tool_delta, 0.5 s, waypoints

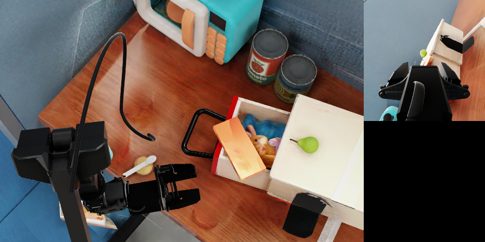R 14 795 243, 99 -8 15, 14 90 -41, 53. Camera 915, 0 91 41, 100 0 0

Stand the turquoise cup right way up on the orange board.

R474490423520476437501
